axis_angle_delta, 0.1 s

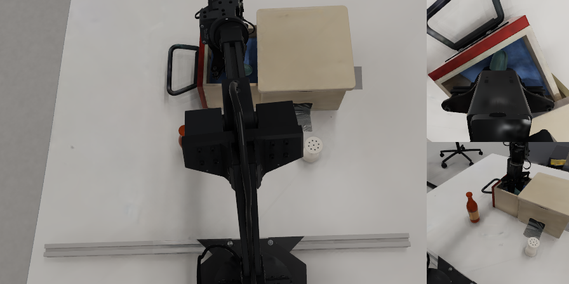R 370 37 62, -1 0 -100, 86 -52 -1, 21. Camera -1 0 742, 32 9 -94, 3 -100 -9

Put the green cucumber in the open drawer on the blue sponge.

position: 0.1 0.0 -0.7; rotation: 0.05 -0.51 0.86 0.8; gripper: 0.0
